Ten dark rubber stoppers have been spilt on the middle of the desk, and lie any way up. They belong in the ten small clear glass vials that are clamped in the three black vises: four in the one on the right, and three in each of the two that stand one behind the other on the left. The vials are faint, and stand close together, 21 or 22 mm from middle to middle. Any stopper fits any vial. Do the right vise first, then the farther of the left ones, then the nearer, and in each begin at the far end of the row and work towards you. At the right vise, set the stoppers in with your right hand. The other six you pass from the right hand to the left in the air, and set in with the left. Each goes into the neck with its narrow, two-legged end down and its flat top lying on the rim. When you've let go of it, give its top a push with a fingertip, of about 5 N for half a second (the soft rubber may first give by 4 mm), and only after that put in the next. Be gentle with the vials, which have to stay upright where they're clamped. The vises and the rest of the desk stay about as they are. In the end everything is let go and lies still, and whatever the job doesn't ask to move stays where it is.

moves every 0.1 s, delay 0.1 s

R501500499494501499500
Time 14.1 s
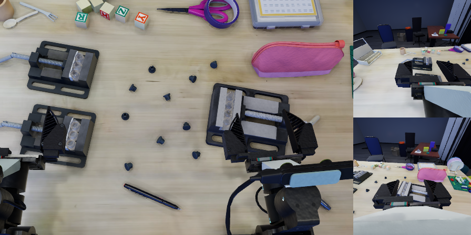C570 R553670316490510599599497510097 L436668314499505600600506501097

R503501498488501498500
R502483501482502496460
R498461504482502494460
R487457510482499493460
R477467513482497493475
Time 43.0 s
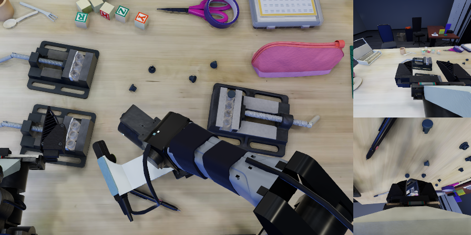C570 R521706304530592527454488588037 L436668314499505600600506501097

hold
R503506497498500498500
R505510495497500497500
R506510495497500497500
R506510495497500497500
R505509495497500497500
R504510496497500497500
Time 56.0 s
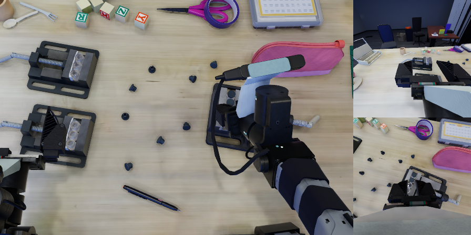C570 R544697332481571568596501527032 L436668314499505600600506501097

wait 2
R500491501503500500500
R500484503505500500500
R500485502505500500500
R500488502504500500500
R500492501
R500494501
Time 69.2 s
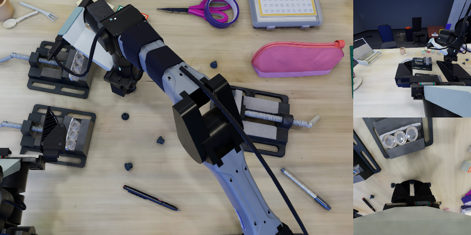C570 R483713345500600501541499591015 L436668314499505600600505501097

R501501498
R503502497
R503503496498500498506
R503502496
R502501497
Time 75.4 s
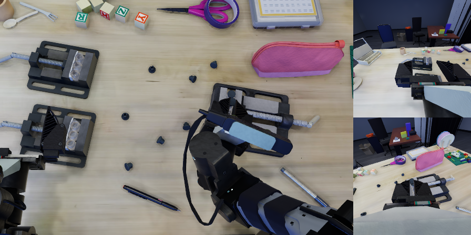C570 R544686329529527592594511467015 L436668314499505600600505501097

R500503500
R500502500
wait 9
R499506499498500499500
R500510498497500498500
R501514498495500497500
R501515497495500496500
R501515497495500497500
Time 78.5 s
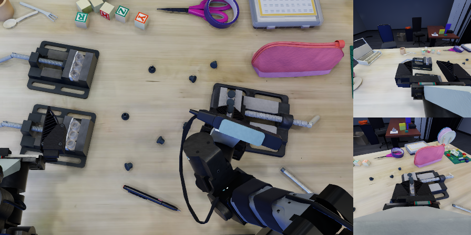C570 R544693327531533589595500467015 L436668314499505600600505501097

R500498501
R500498501
R500498501
R500498501
R500498501
R500498501
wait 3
R500501500
R501503500499500499500
R501505500
R501506499498500498500
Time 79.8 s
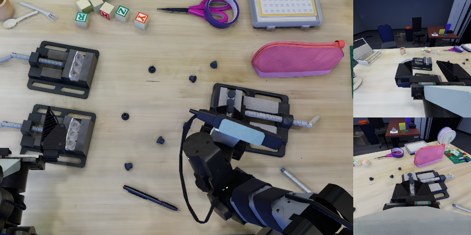C570 R544694328531533589594500467015 L436668314499505600600505501097

R501506499
R501504499
R501503500
R501502500
R501502500
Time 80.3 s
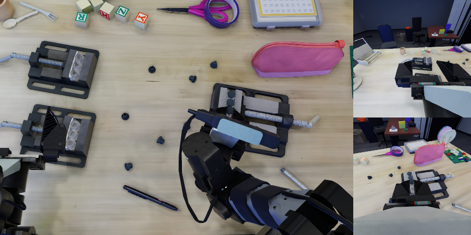C570 R544695327531534589594498467015 L436668314499505600600505501097

hold
hold
hold
hold
hold
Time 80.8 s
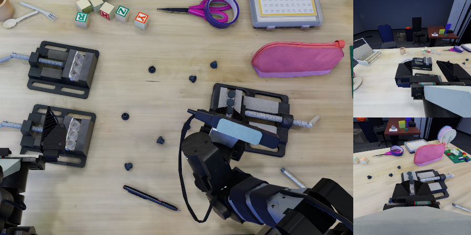C570 R544695327531534589594498467015 L436668314499505600600505501097

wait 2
R500501499
R500501499
R501502499
R501503499499500499500
R501503498499500499518
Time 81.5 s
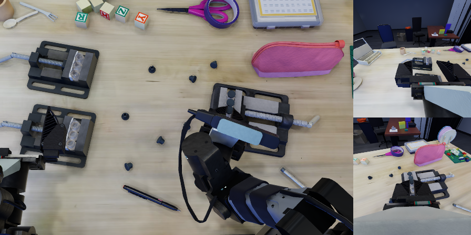C570 R544695328531534589594499467015 L436668314499505600600505501097

R501502499499500499518
R501502499499500499511
R501502499
R501502499
R501501499
R500493500502500501500
R498485501504500504500
R499486501498497505500
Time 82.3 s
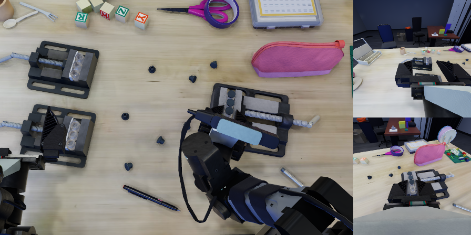C570 R544695328531533589594499467032 L436668314499505600600505501097

R500489501492495505500
R499497500485492504500
R498504500480491503500
R495507499477489502500
R494509497476487502500
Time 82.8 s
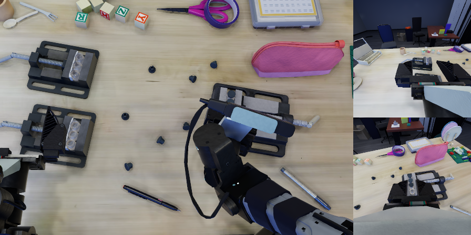C570 R545691329524545586596502472032 L436668314499505600600505501097

R494507496482490501500
R494505494488492501500
R493502495493494501500
R495496499497497502500
R496492502
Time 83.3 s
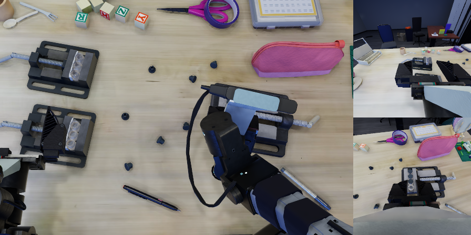C570 R544696327518559579598497480032 L436668314499505600600505501097

R497490503
R497490504
R498492503
R499497501
hold
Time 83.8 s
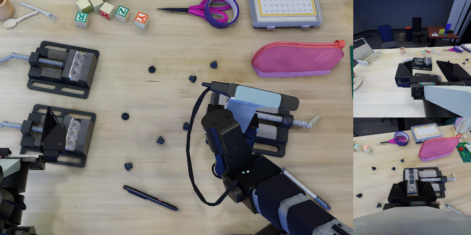C570 R543693327516559579598499481032 L436668314499505600600505501097

hold
hold
hold
R507499500501502500500
R513498499501504501500
R518500498501505501500
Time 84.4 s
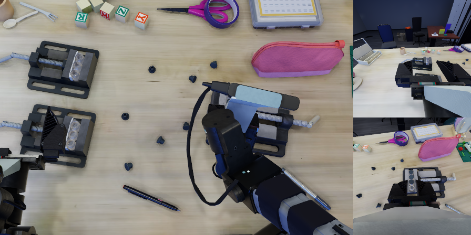C570 R545693328517558580598500479032 L436668314499505600600505501097

R518504495500505500500
R512508494499503499500
R506515493496501498500
R502520493494499497500
R502519493494499497500
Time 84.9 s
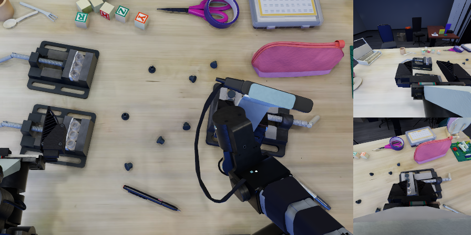C570 R548690328520556580597502475032 L436668314499505600600505501097

R502521493493499496500
R501521493493499496500
R502522492492499496500
R502522491492499496500
R502520490492499496500
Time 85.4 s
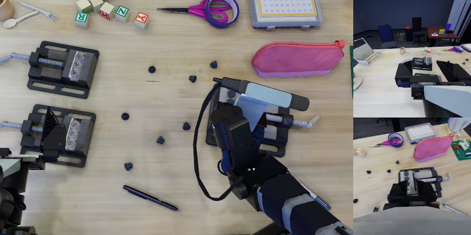C570 R549693328521559578597499475032 L436668314499505600600505501097

R502519490493499497500
R501516492494499497500
R500514493495499498500
R500514493495499498500
R500513494496499498500
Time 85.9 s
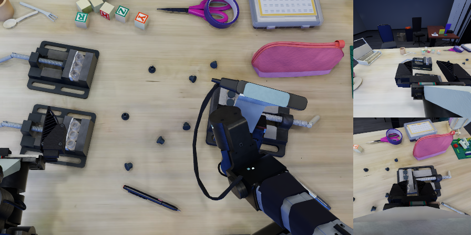C570 R549695327522561576597497475032 L436668314499505600600505501097

R500513494496499498500
R501511495496499498500
R502511495497499498500
R502510495497500498500
R501510495497499499500
R502513493495499498500 L490505497496497499500
R502515490494499498500 L481509494493494498500
R501515490494499498500 L470503490492488496460
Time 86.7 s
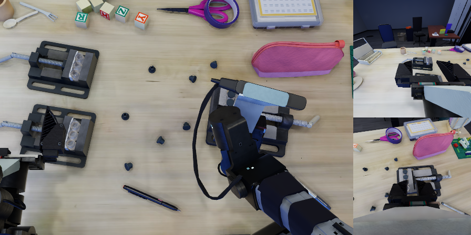C570 R549696327522562576597496475032 L432670314494508599600505506097

R502515491494499498500 L468492487493486495460
R503515491494499498500 L478488488496490496460
R502504497499500499500 L474489488495488495474
R500494502505500501500 L471494488492486494484
R499492504506500502500 L475495490492488494500
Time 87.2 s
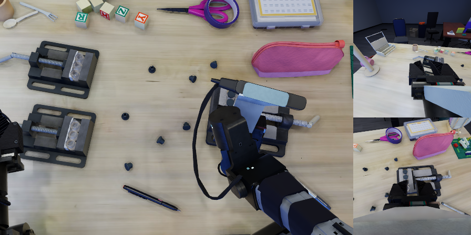C570 R549696327522561576597496475032 L418665309473513595596503527033

R499482505510501504500 L473494490492487494500
R499473506514501505500 L468495489492484494500
R499471507514501505500 L471496490493486494500
R500467506515501506500 L470494490494486494500
R500466504515501506500 L466493489494484494500
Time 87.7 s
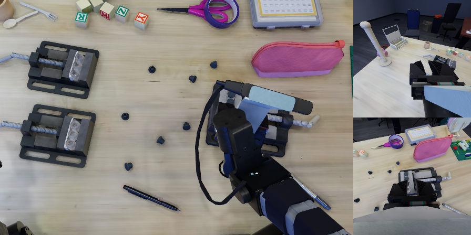C570 R549690328519556581597503475032 L406663305456523587589501545033

R494473498510498502500 L461494488494483494500
R488483492503495497500 L459497487494483495500
R488493491499495495500 L468499489495487496500
R486494490496491491506 L477497492497492497500
R485487492496487488506 L483493495499495499500
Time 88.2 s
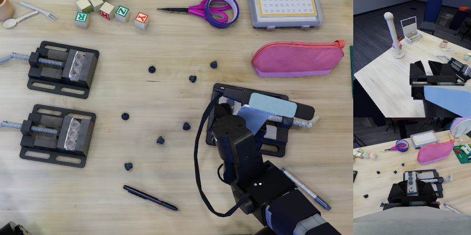C570 R545687325514554583598504481033 L392664300441534573578500563033

R479482492497482486500 L489492497
R475482491496479486500 L496491501
R473488489494478486500 L500489504502502502500
R472491489493477485500 L500489503502502502500
R472493488493477485500 L500489503502502502500
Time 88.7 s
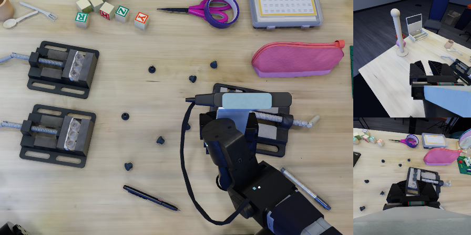C570 R537685321505559581599487503037 L389665298438537569574499567033

R472494488492476485500 L500489503502502502500
R472497487491476484500 L500490503
R472498487491476484500 L500492503
R471499486491476484500 L499496502
R472499486491476485500 L499497501
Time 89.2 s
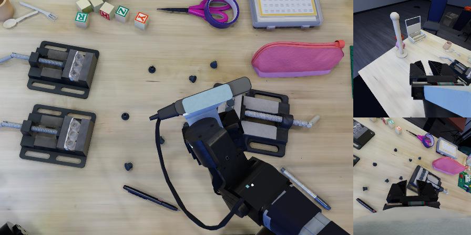C570 R526684316494569573588470536037 L389663298439535571575499566033

R472499487491476485500
R473500487492476485500
R473501486492476485500
R473502485491476485500
R473501485491476485500
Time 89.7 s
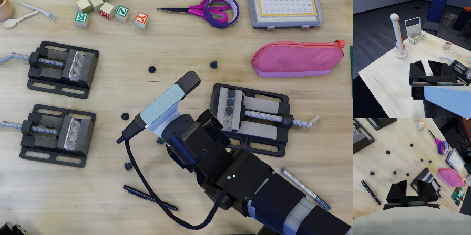C570 R516686311489578561567460562037 L389662299439534571576500566033

R473501485491476485500
R474502485491476485500
R476504484490476485500
R476505484490476485500
R477506483490475485500
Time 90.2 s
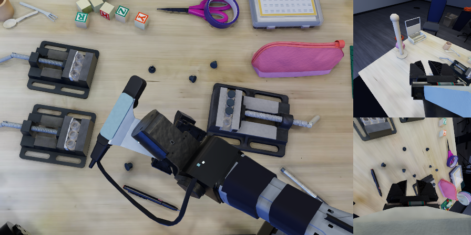C570 R507688307489586550542458581037 L389662299439534571576500566033

R477506483490475485500
R478507482489475484500
R478508482489476484500
R479509482489476484500
R481510481489476484500
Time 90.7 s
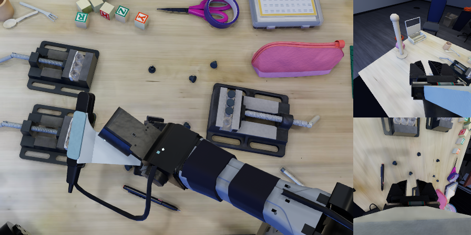C570 R496691303495593536507464593037 L389662299439534571576500566033

R483511481489475483500
R483512481488475483500
R484514482488475483500
R485516483488476483500
R487516483489477484500
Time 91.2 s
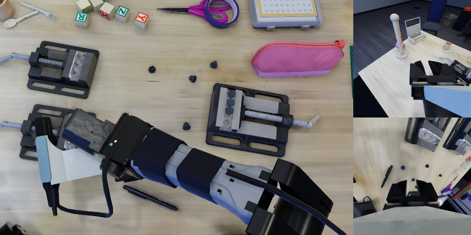C570 R486696299503596526475476594037 L389662299439534571576500566033

R493512485491482488500
R497511486492486490500
R499510488493489491500
R497511490494490492500
R498512489494491492500
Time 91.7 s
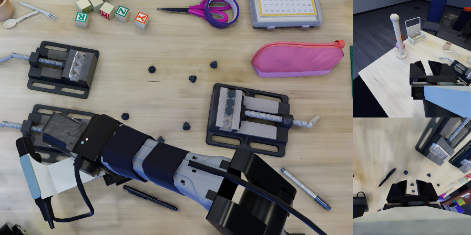C570 R482701298509597522458484589037 L389662299439534571576500566033

R500509489495493493500
R501508490495494494500
R503508490495495494500
R504510490495495494500
R504510490495496494500
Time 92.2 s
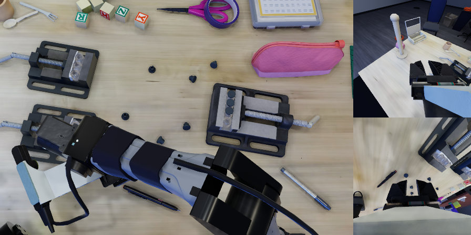C570 R481704297512597521453487587037 L389662299439534571576500566033

R504507490495496495500
R503504490496497496500
R503502491496497497500
R503502491496497497500
R503502491496498497500
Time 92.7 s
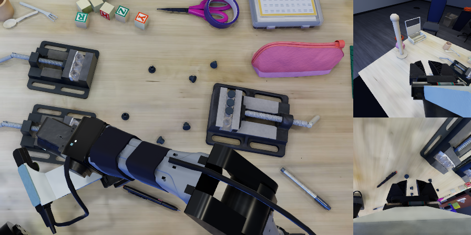C570 R481706297513597520452489587037 L389662299439534571576500566033

R503502492497498497500
R504502494498499497500
R504501496
R503500499
hold
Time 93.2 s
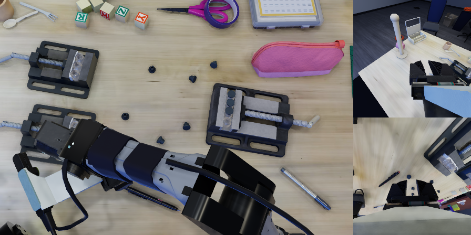C570 R482706295515597517450492586037 L389662299439534571576500566033

hold
hold
hold
R501505500499500498500
R503509499499500497500
R504510498499500497500
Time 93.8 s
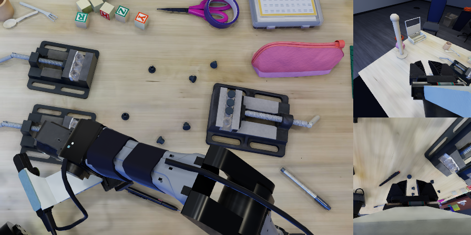C570 R482707295516597517450493586037 L389662299439534571576500566033

R505509498499500497500
R505509497499500497500
R506510497498500497500
R506510497498500497500
R505510497498500497500
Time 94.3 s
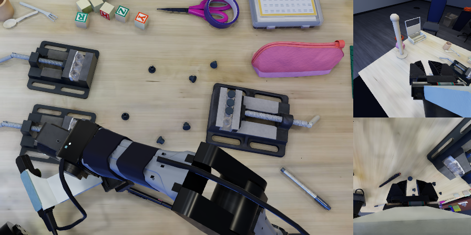C570 R483710294519597515449496586037 L389662299439534571576500566033

R505511498498500497500
R504509498499500497500
R503506499
R502503499
R502501499
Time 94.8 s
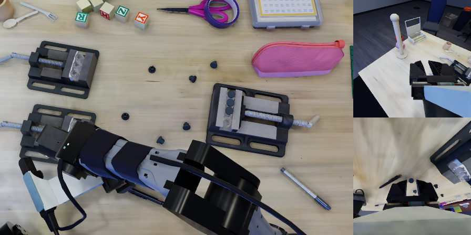C570 R484712294522597514449499586037 L389662299439534571576500566033

R502501499
R502501499
R502501499
R502501499
R502501499
R502501500
R502501500
R502501500
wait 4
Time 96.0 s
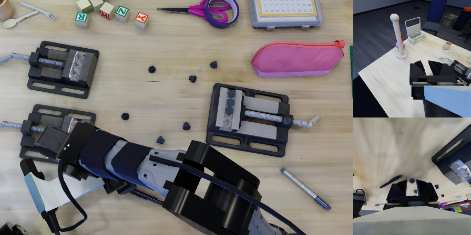C570 R484713293523596514449500586037 L389662299439534571576500566033

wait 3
R499500501500500501473
R499500501500500501473
R499499501500500501486
hold
hold
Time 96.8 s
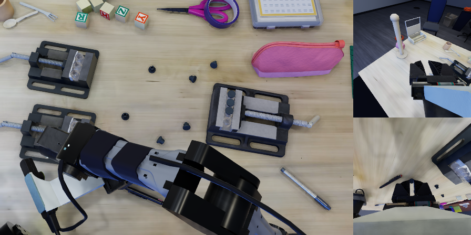C570 R484713293523596514449500586015 L389662299439534571576500566033

hold
R499499500500500500506
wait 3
R498492503502503504500
R497484506503506508500
R502477509506512513500
R506471510508516517500
R510469513509520520500
R510471515509522521500
R509475515509522521500
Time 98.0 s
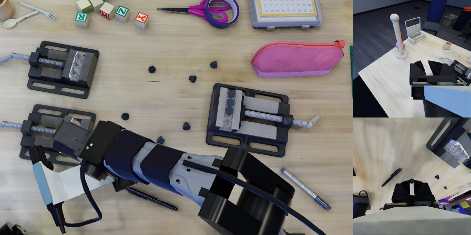C570 R490705295511598519464486592015 L389662299439534571576500566033

R509478515509522521500
R508478515509522521500
R508478516510522522500
R508477518510522523500
R509477518511522523500
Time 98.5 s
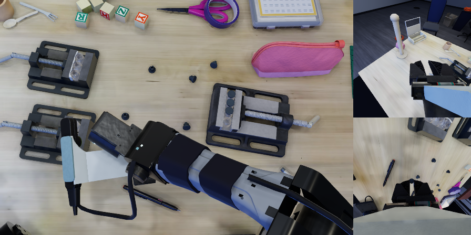C570 R498698298497596527492473596015 L389662299439534571576500566033

R508477519511522523500
R508477520511522523500
R509477521511522523500
R510476522512522524500
R510476522512522524500
